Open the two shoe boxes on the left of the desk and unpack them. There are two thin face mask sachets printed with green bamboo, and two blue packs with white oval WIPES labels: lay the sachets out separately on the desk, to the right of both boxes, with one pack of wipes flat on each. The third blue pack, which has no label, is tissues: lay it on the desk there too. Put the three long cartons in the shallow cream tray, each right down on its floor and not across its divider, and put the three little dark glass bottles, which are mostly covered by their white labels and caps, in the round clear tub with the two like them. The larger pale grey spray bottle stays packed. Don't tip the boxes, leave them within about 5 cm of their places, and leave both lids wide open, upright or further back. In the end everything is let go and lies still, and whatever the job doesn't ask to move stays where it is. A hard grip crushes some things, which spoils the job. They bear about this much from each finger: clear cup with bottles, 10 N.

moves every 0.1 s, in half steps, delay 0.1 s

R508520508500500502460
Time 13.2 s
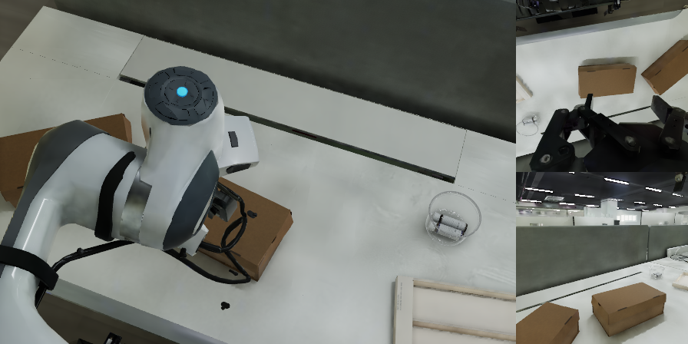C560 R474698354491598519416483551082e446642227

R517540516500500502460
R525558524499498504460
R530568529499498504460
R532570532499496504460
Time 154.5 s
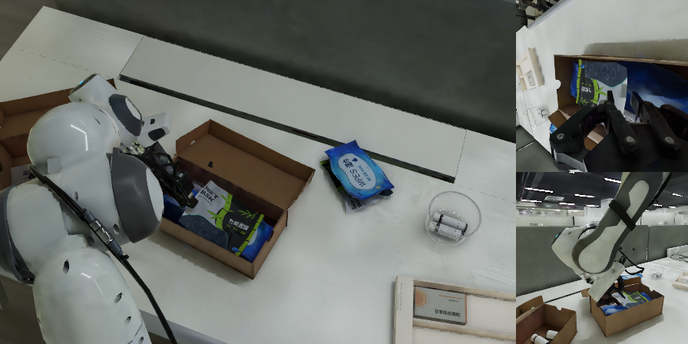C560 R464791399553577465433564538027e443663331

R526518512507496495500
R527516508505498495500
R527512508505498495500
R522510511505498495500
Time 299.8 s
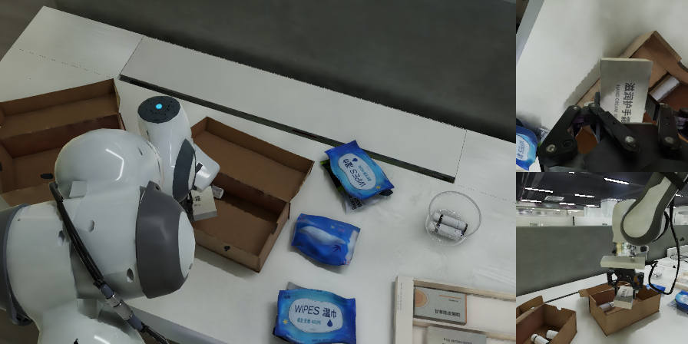C560 R463785394503600497478503597062e456641309

R569482468507490504490
R569482468505490503490
R568482470506492501490
R570482471506496499490
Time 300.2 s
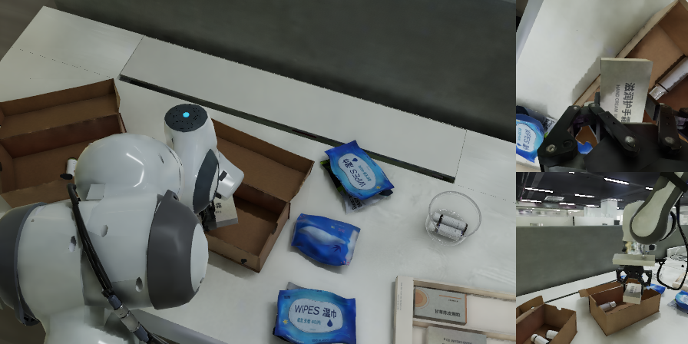C560 R476785389502600497478503597062e460640307

R570482471507498497490
R570482471507498495490
R572482471508498494490
R574482472506498493490
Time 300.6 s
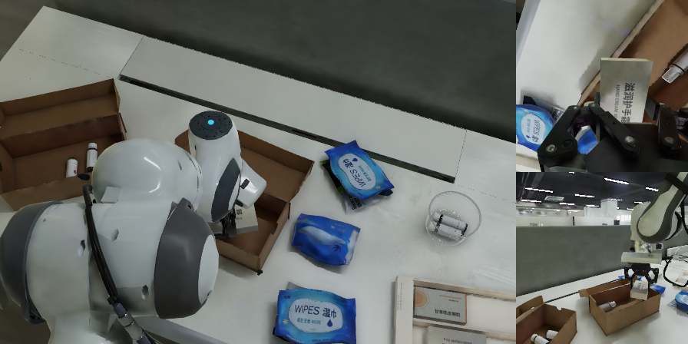C560 R487785386504600498483503599062e463639306

R574482472506498493490
R576482474506498493490
R575482476506498491490
R575484476506498491490
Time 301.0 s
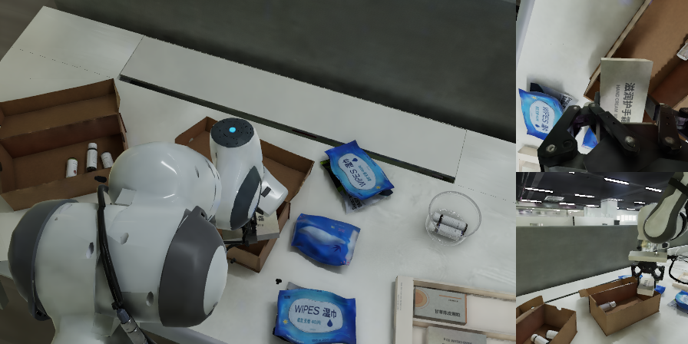C560 R499784382507600498488503599062e465638305

R573484475506500491490
R573484475504500491490
R573486477504500491490
R579486477504502491490
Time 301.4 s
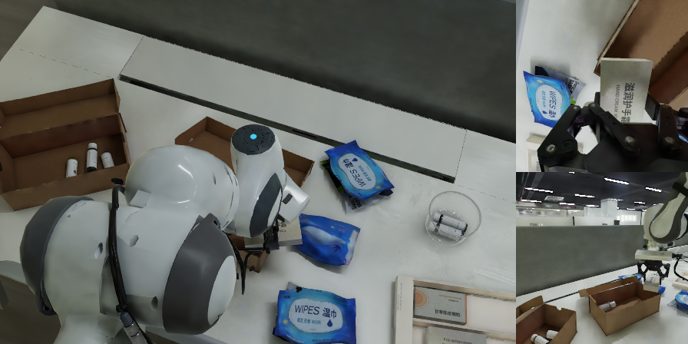C560 R511784378511599497492503600062e468638305

R585488476504504491490
R592492475504506491490
R571494483504502491490
R575496486504502491490
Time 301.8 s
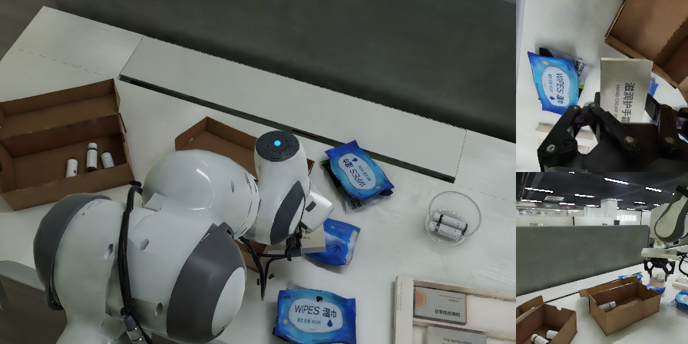C560 R523783374514599497499503600062e470638304

R579498487505502489490
R591498486503502488490
R578498491502500490490
R584498492500500490490
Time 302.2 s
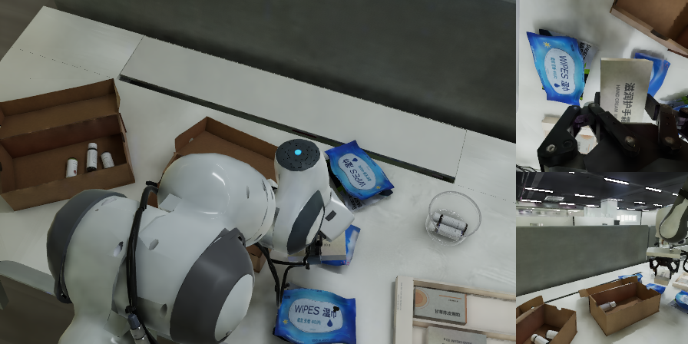C560 R534783370517599497505502600062e473639305

R588498493501500488490
R598498491501500488490
R583500494501498488490
R581500494500498490490
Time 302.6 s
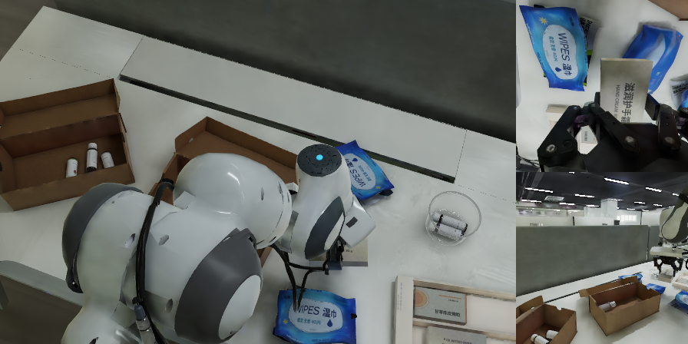C560 R545782367520598496512501599062e475640307

R579500495500496490490
R584500492500498490490
R588502491500498490490
R590504490500498490490
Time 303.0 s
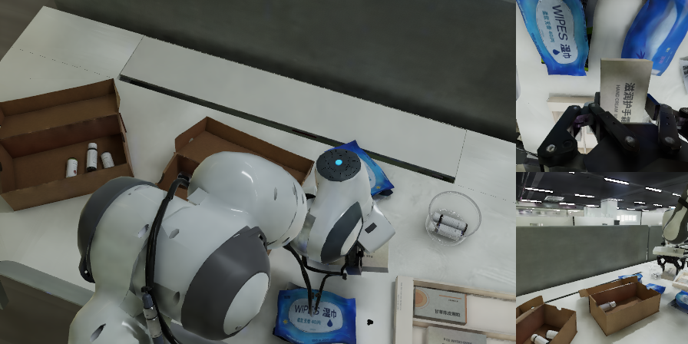C560 R555783364524597495517501599062e478642309

R590506490500498490490
R589508489500494492490
R589508489499492494490
R588510491501490496490
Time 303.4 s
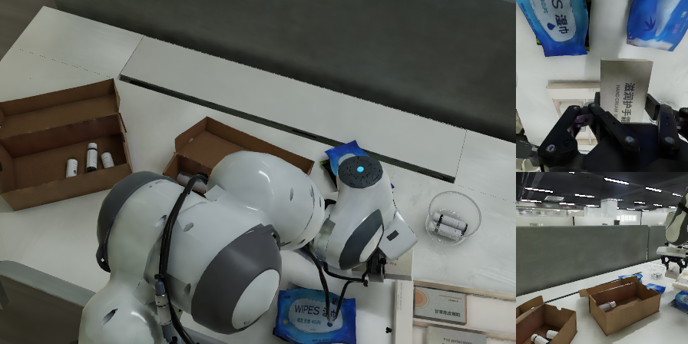C560 R567783360527596493520501598062e482645312

R586512493502488498490
R583516494502488500490
R583518494502488500490
R588520493502488500490
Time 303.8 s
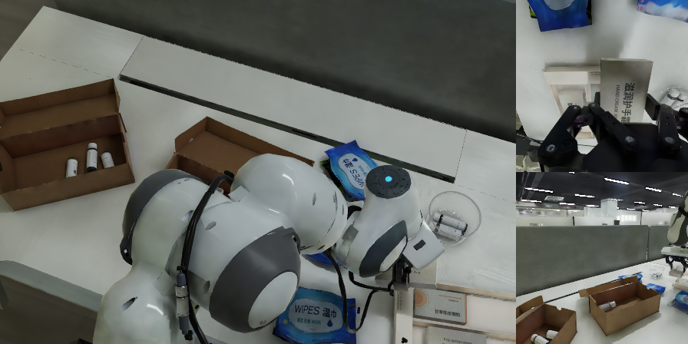C560 R577784357528596493520501598062e487648313

R592522492502488498490
R599524489502488498490
R579520497502490498490
R576518499502490498490
